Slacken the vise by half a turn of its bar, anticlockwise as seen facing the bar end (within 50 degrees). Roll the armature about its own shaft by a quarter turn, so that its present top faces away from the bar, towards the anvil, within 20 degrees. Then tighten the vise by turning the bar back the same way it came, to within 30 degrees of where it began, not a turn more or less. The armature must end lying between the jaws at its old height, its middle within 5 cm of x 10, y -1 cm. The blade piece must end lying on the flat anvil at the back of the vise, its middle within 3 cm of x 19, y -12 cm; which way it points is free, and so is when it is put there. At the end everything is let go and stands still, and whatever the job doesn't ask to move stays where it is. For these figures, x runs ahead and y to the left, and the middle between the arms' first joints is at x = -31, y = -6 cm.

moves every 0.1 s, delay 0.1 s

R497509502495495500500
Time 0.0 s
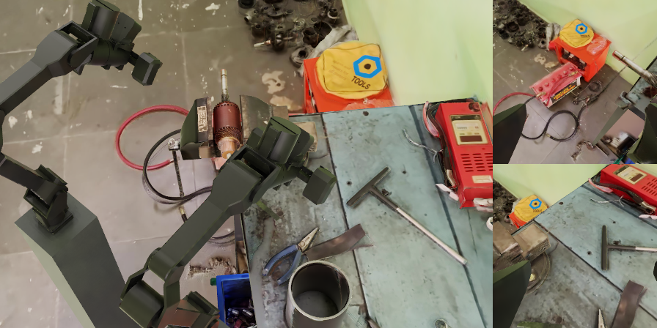C557 R528757422550561561577500436087 L439761494548566558577499436087

R494518504491490499500
R490532507485481498489
R486541509481476499489
R484546509479472499490
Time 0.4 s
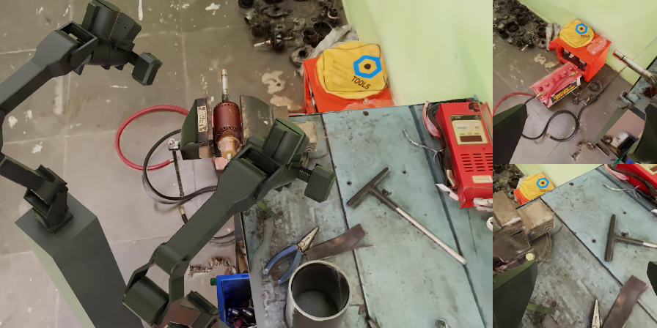C557 R525766424541569559587490452075 L439761494548566558577499436086

R484546510481471500500
R485546510484470501488
R484547510485469501500
R483547510487469502489
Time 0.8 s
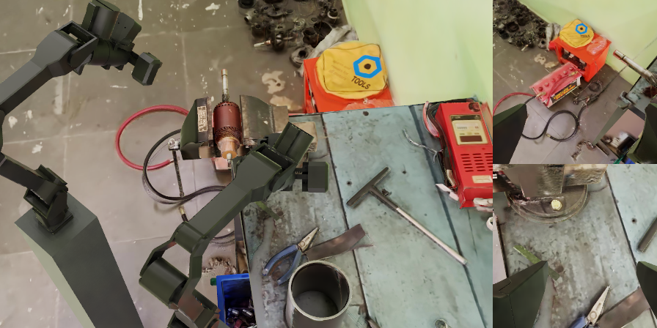C557 R519785428518584551598483494059 L439761494548566558577499436086

R483548510488468503500
R484548510490468504488
R484548510492467505495
R484546510495469506489
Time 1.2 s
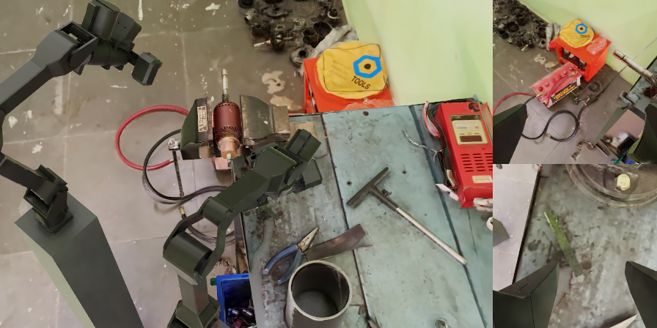C557 R512805431493592539591490539043 L439761494548566558577499436086

R484545510496470507500
R489532507498479505494
R493521505499486504500
R497509503500494502500
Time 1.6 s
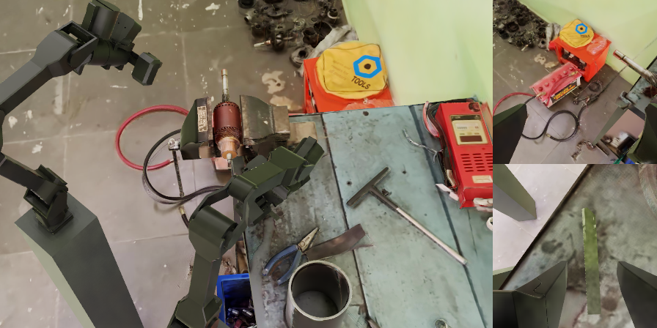C557 R506822434472592527571501570030 L439761494548566558577499436086

R499502501
hold
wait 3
R500501501500500500492
R501504501500500500492
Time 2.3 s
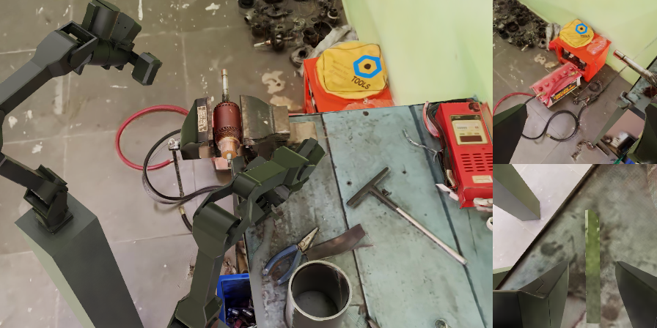C557 R506822435471592527569501572025 L439761494548566558577499436086

R500505500
R500505500
R500503501
R500504501
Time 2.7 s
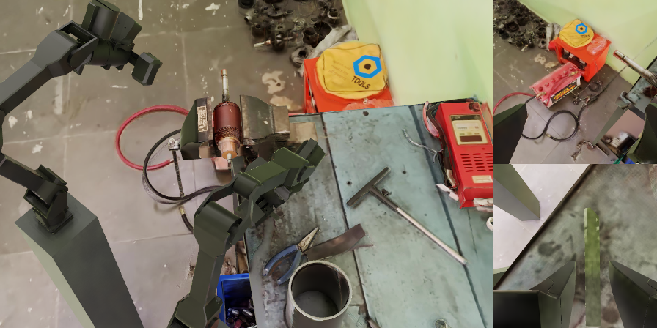C557 R506824435471592527569501572024 L439761494548566558577499436086

R500504500
R501505500
R501505500
R500504500
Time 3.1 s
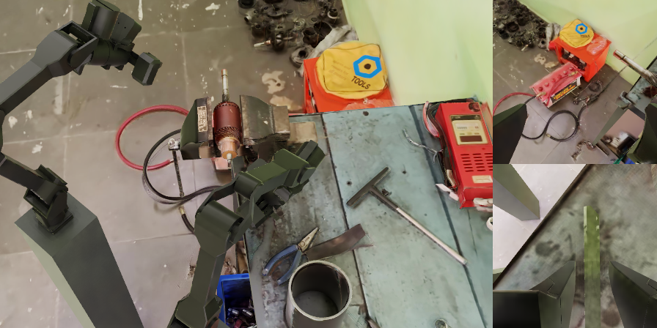C557 R507825435471592527569501572024 L439761494548566558577499436086

R500504501500499500500
R500504500
R501505500
R501504501
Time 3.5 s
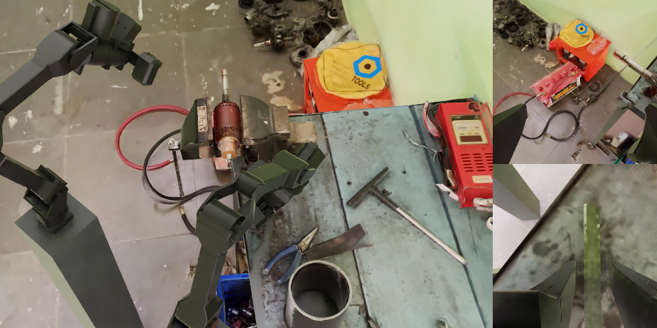C557 R507827435471592527569501572024 L439761494548566558577499436086

R501503501
R500503500
R499504500
R499505499
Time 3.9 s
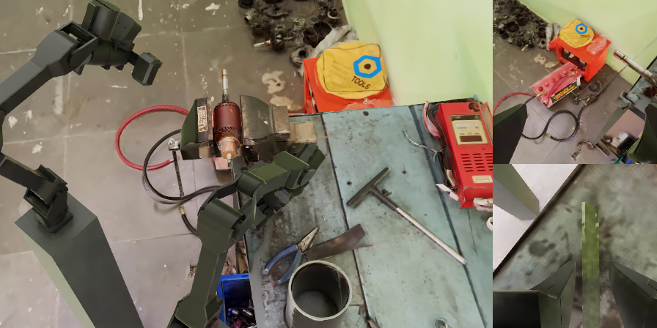C557 R507828435471592527569501572024 L439761494548566558577499436086

R500505499
R500504500
R500500500
hold
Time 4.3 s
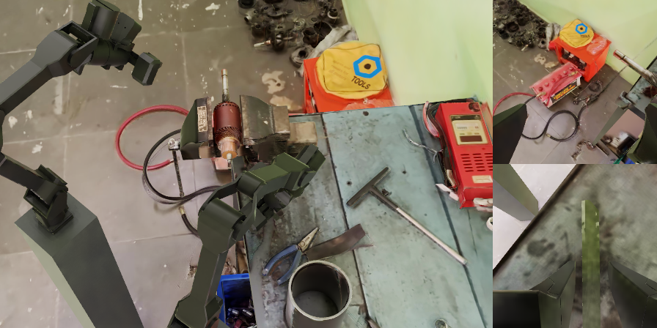C557 R507829435471592527569501572024 L439761494548566558577499436086

hold
hold
R500501500500500500493
R500501500500500500493
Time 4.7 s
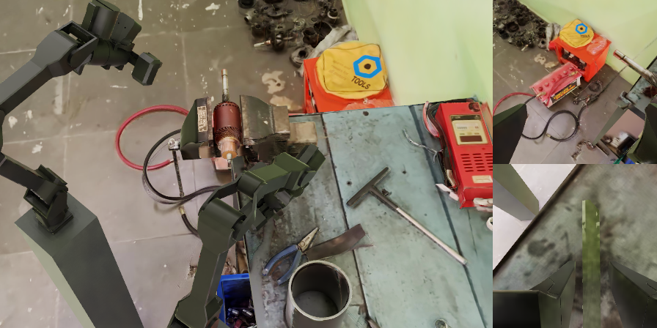C557 R507829435471592527569501572022 L439761494548566558577499436086

R501500501500500499481
R500501500500500500487
R500500500500500500491
R500500500500500500492
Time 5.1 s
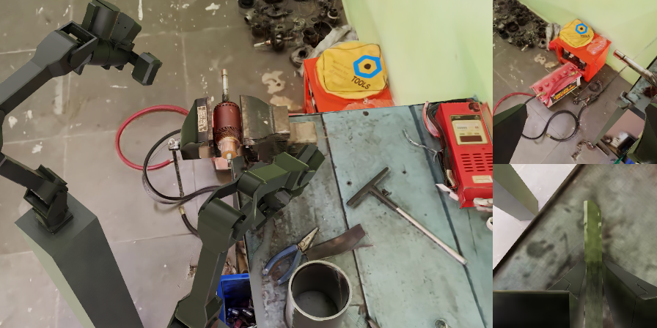C557 R507829436471592527569501572009 L439761494548566558577499436086

R500501499500500500492
hold
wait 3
R502490500500501500492 L498511496500502500495
R504478500500502500492 L496522491501504499495
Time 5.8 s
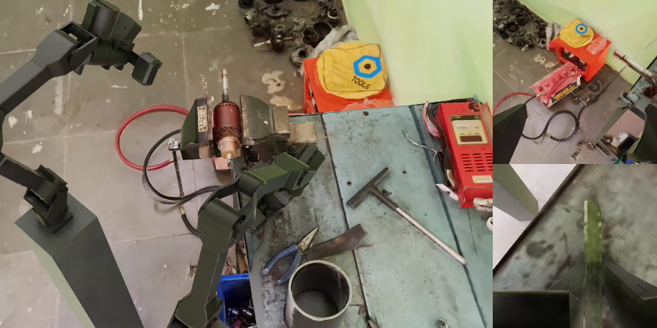C557 R507829436471592527569500572009 L439762494549566557577499436086

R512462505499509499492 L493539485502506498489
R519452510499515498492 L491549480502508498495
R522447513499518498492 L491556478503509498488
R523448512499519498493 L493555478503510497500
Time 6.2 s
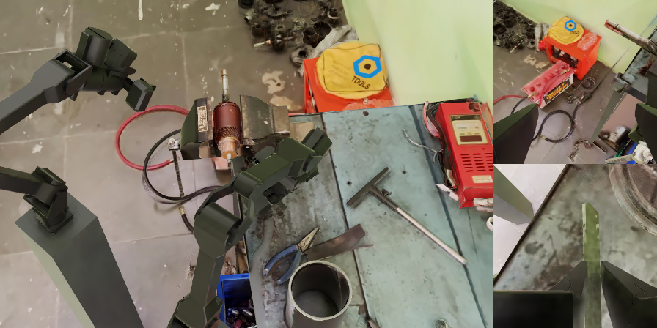C557 R512814438476593529579501562004 L436778487555564554571499429070

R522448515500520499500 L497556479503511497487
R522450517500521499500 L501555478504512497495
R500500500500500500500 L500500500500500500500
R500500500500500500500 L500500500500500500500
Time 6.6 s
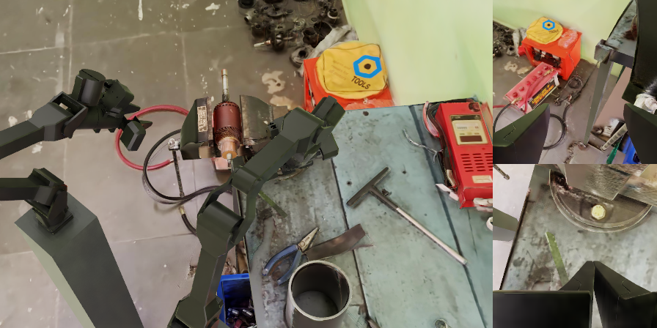C557 R520796443486593533591499541000 L435798479565560548560499420056

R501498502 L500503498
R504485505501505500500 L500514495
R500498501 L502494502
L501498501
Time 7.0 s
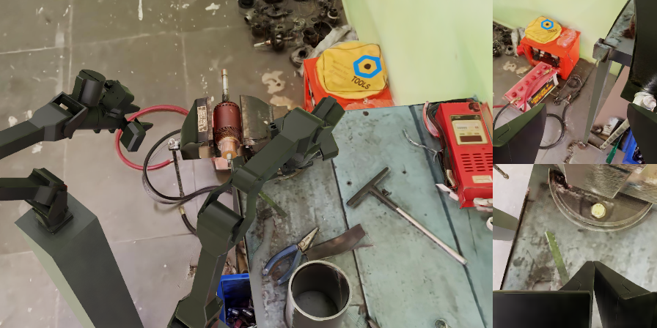C557 R520797443486594532591500541000 L435799479565560547560499420058

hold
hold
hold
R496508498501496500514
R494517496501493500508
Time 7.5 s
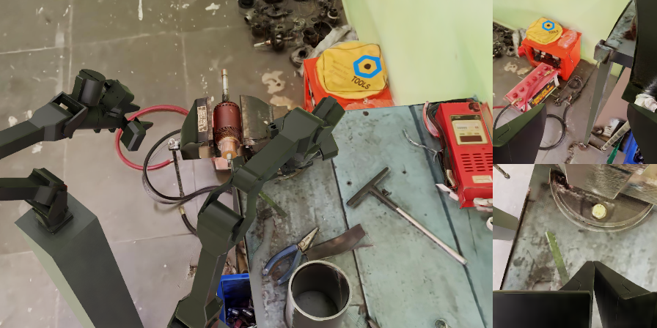C557 R520797443485593532591500541001 L435798479565560548560499420058

R490532493501487501517
R487540491501484501505
R486543490502483501520
R487542490502485501508
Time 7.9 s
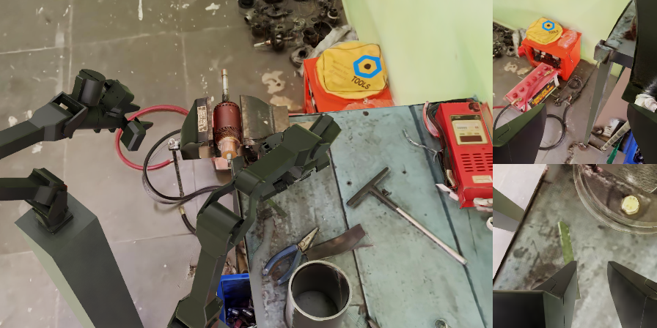C557 R516810440478593531582500557022 L435798479565559548560499420058

R491529493502489501509
R494519496501493501500
R498508499501497500500
R500503499
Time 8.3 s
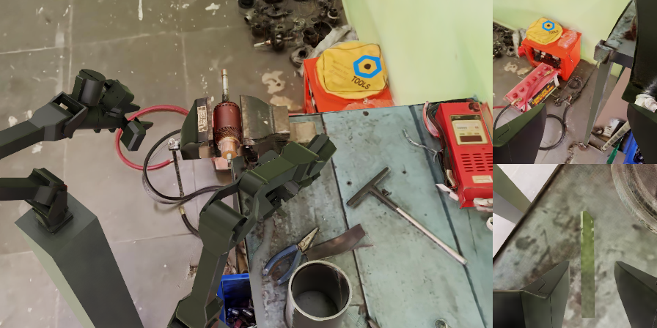C557 R512821437473592529574500568032 L435798479565559548560499420058

hold
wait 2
R500501500500500500493
R500503500500500500493
R500505500
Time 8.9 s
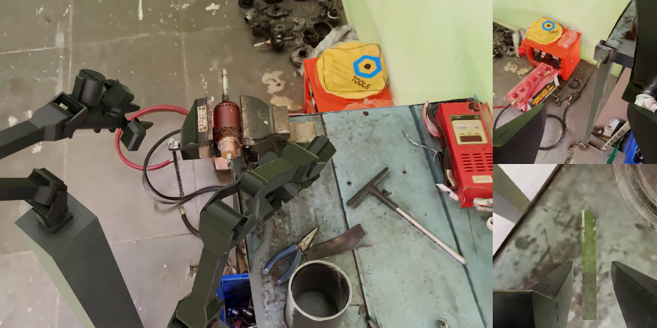C557 R512821437473592529573500568024 L435798479565559548560499420058

R500505501
R499505501
R500505500
R500506500
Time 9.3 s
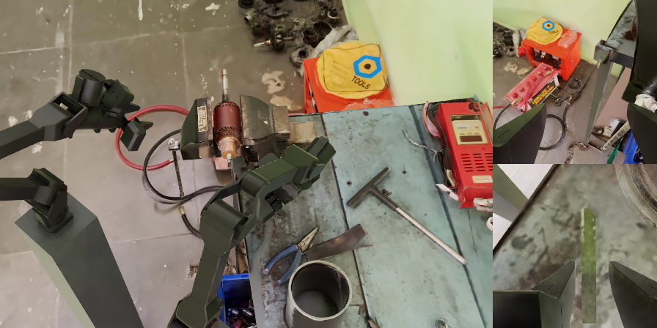C557 R512823437473592529573500568024 L435798479565559548560499420058

R500506500
R500505500
R500505501
R499505500
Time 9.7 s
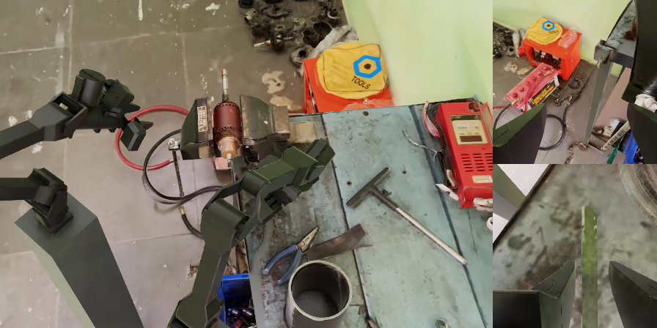C557 R512825438473592529573500568024 L435798479565559548560499420058

R500505500
R500506500
R500505500
R500505500
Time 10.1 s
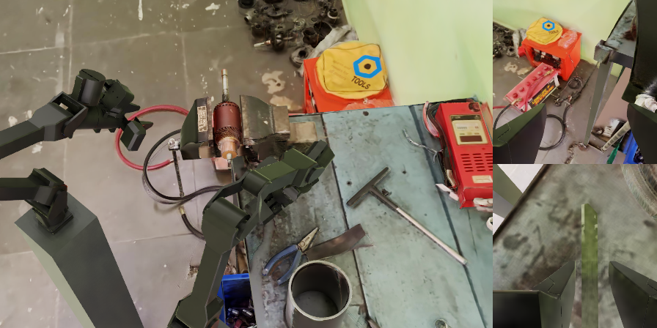C557 R512827438473592529573500568024 L435798479565559548560499420058

R499505500
R500505500
R500505500
R500504500
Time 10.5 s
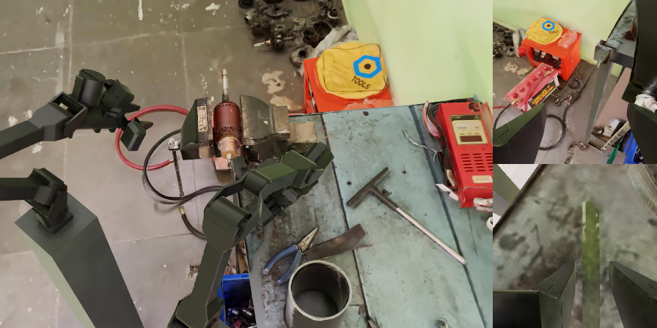C557 R512829438473592529573500568024 L435798479565559548560499420058

R499504499
R500500500
hold
hold
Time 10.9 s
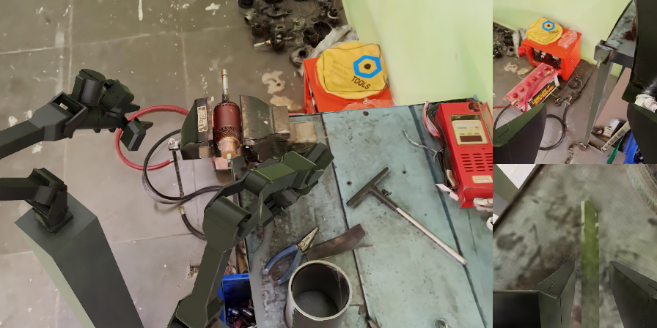C557 R512829438473592529573500568024 L435798479565559548560499420058

hold
R500501500500500500493
R500500500500500500493
R500500500500500500481
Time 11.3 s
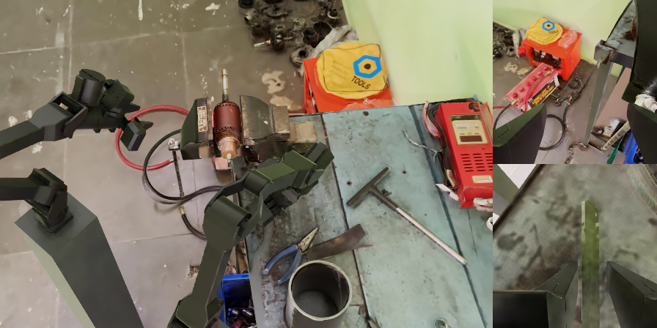C557 R512829438473592529573500568017 L435798479565559548560499420058

R500500500501500500486
R500501499500500500491
R500500499500500500492
R499500500500500500492
